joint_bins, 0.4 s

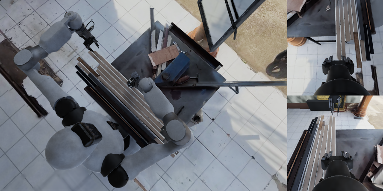R joints -132 -82 89 95 92 -26 -20, 383 203 42, -4 55 -83, 100 7 0, 45. L joints 156 -3 -121 -81 -14 -9 85, 352 557 44, 2 -25 -97, -100 -7 -1, 47. Camera 222 -126 1219, 13 15 -98, 74 -67 0

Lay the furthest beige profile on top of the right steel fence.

128 128 128 128 128 128 128 126 130 125 130 121 128 131 123 129
